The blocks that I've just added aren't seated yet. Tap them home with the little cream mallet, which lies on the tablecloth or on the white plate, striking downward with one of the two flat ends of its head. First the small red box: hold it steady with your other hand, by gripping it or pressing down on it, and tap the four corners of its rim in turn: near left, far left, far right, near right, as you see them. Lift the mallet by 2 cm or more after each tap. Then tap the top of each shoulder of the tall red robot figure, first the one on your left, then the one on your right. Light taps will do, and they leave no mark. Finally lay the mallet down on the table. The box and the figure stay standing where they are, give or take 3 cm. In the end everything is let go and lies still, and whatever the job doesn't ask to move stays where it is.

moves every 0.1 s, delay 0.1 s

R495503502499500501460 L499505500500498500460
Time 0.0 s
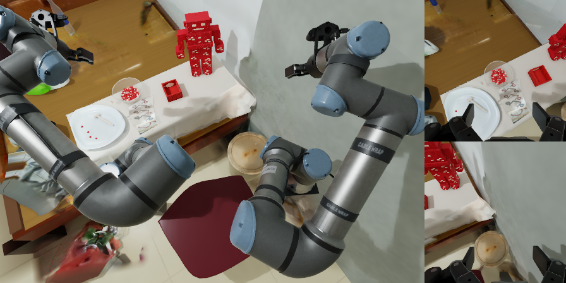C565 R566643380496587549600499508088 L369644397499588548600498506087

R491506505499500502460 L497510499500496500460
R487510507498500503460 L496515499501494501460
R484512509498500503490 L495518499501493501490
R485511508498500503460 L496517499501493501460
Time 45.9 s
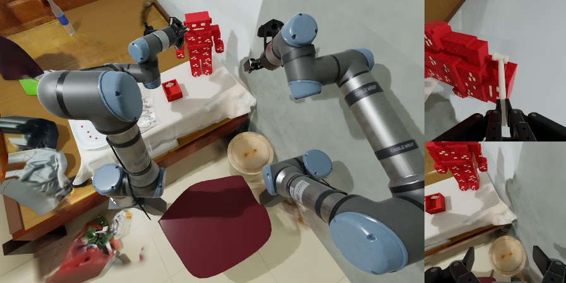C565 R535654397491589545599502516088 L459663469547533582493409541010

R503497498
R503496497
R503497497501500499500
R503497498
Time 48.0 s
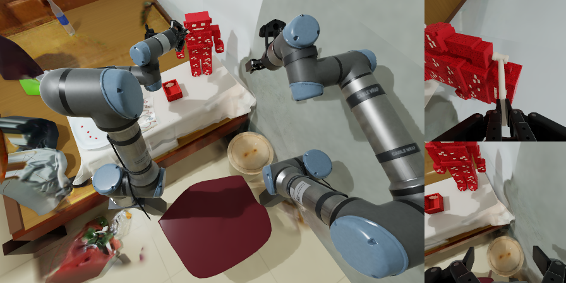C565 R536653396492588546599500516088 L459668469547533582493409540010

L500496500
L499467500
L500446500
L500427500
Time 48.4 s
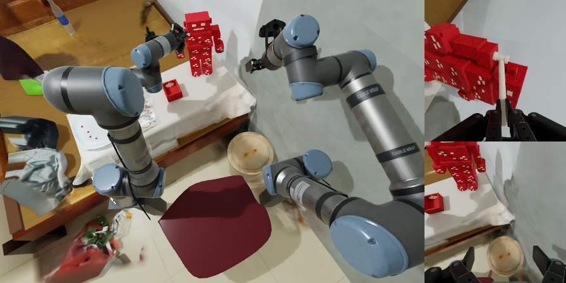C565 R536653396492588546599500516088 L459666469547533582493409540010

L505431501
L510441501
L517454503
L523465504
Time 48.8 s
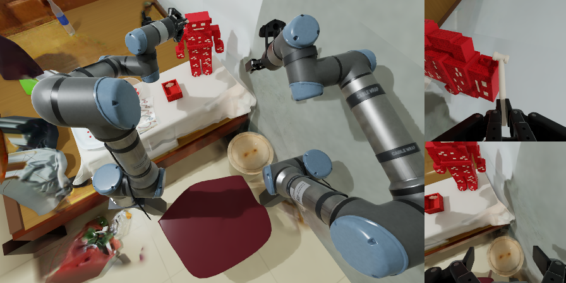C565 R536653396492588546599500516088 L461651469547533582493409540010

L525477505
L526486505
L526492505
L526498506
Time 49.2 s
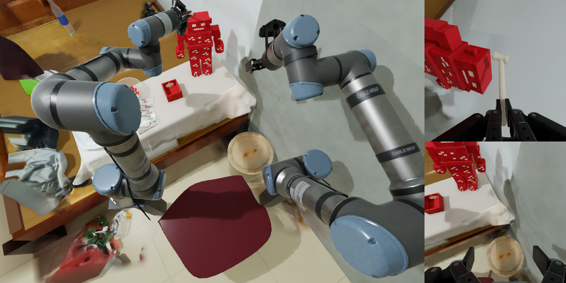C565 R536653396492588546599500516088 L467645470547533582493409540010

L525500506
L525501506
L525501505
L522502505
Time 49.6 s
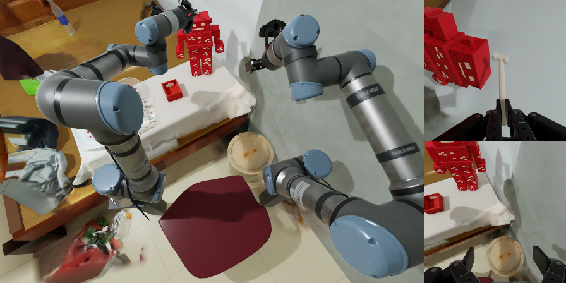C565 R536653396492588546599500516088 L473645472547533582493409540010

L522502505
L522502505
L523502505
L524501505
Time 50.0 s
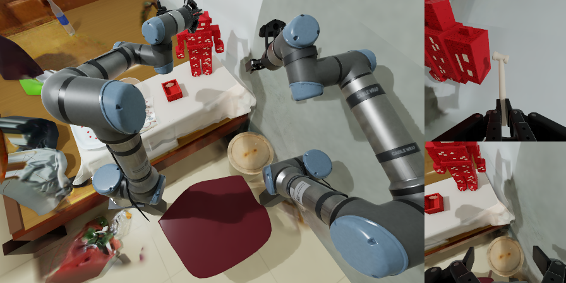C565 R536653396492588546599500516088 L478645473547533582493409540010

L525502506
L525502506
L525502506
L522502505
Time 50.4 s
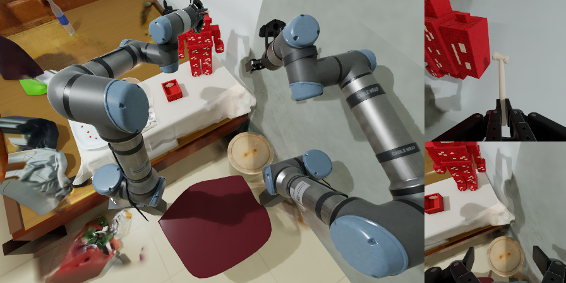C565 R536653396492588546599500516088 L484645474547533582493409540010

L522502505
L522502505
L523502505
L524502505
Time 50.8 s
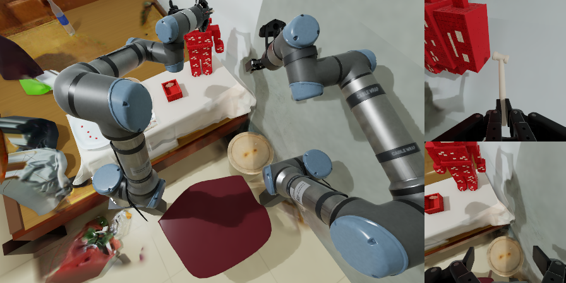C565 R536653396492588546599500516088 L489646475547533582493409540010

L525502506
L525502506
L525502506
L522502505
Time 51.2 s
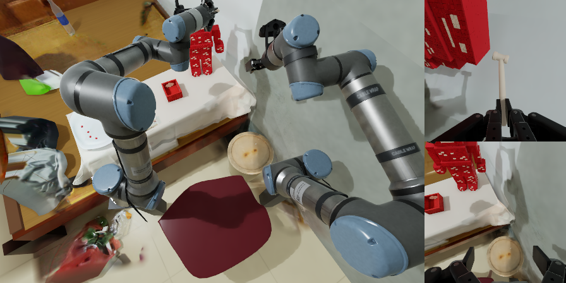C565 R536653396492588546599500516088 L495646476547533582493409540010

L522504505
L521507505
L521510505
L517509504
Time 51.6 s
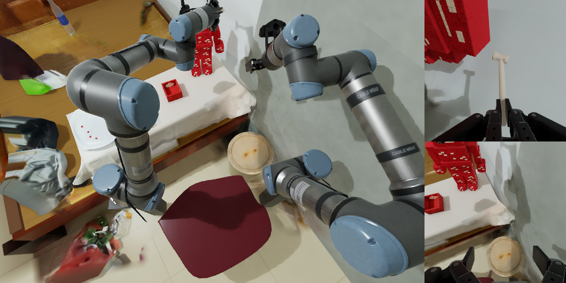C565 R536653396492588546599500516088 L500647477547533582493409540010

L514512503
L511515503
L510519502
L508517502
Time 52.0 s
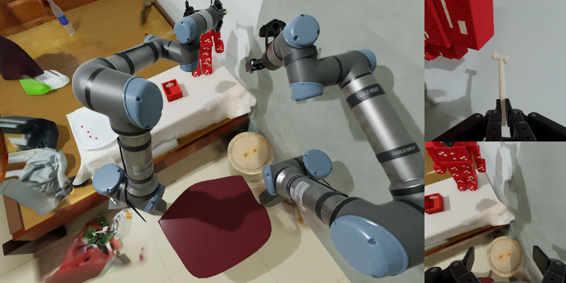C565 R536653396492588546599500516088 L503650478547533582493409540010

L506519502
L504521501
L502524501
L501525500
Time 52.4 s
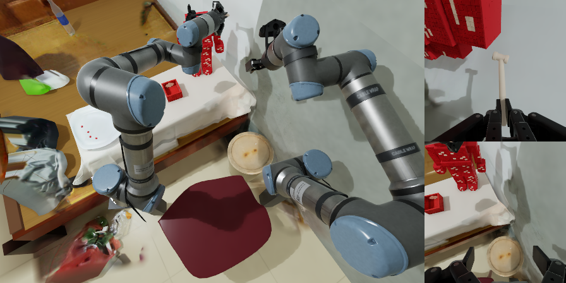C565 R536653396492588546599500516088 L504654478547533582493409540010

L500526500
L500527500
L500527500
L500527500
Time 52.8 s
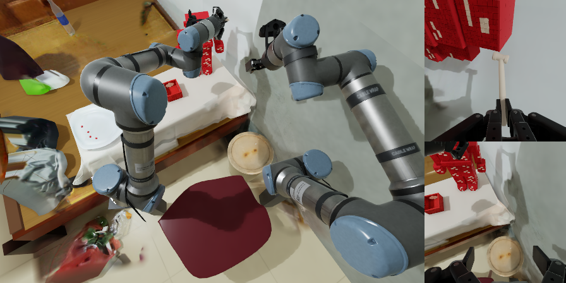C565 R536653396492588546599500516088 L504660478547533582493409540010

L500527500
L500527500
L500527500
L500527500
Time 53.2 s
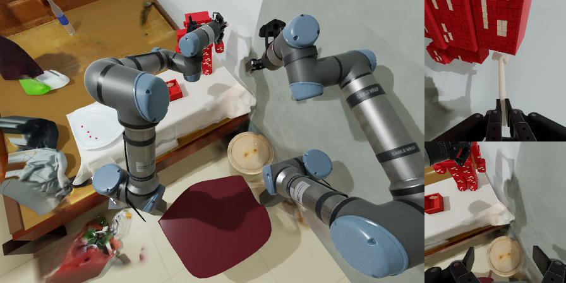C565 R536653396492588546599500516088 L504666478547533582493409540010

L500527501
L500524501
L504494501
L508466502
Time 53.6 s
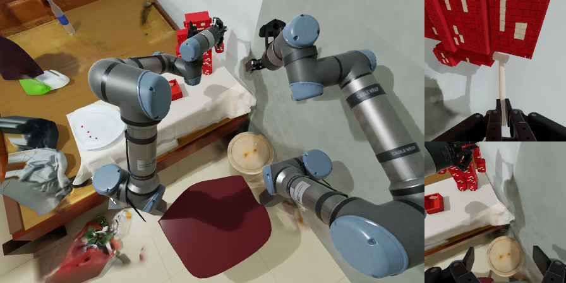C565 R536653396492588546599500516088 L504670478547532582493408539010

L508465502
L506466501
L504477500
L502487500
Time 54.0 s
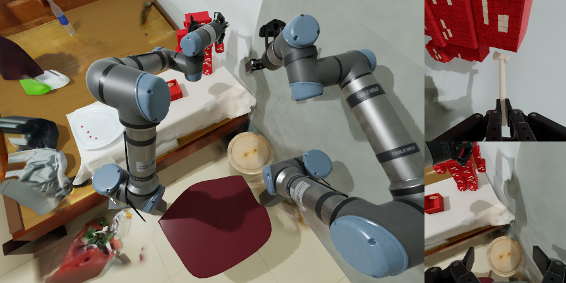C565 R536653396492588546599500516088 L506663478547533582493409540010

L501493500
L501496500
L500497500
hold
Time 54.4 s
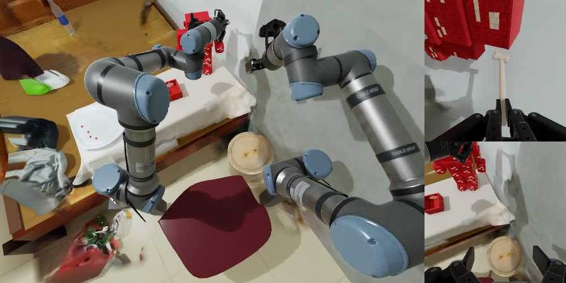C565 R536653396492588546599500516088 L506661478547533582493409540010

hold
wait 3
L501504495500501503490
L502506489500503505490
L503508483501505508490
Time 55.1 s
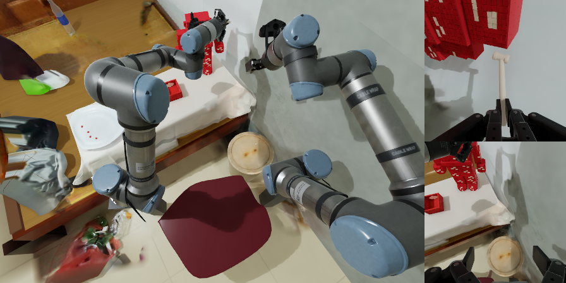C565 R536653396492588546599500516088 L506661478547533582494409540010

L503508483500505507490
L503510482501505508490
L503511481501506509490
L502513480501506510490
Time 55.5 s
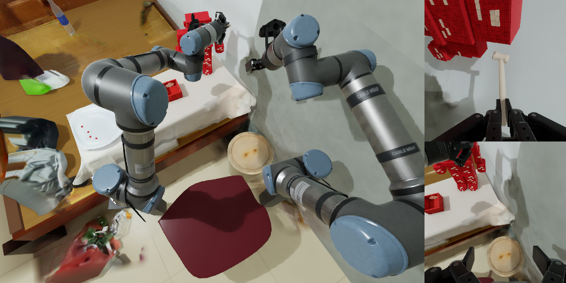C565 R536653396492588546599500516088 L507663474548535580502408539010

L502514479501507511490
L502514479500507511490
L501516480500507512490
L499517481500508512490
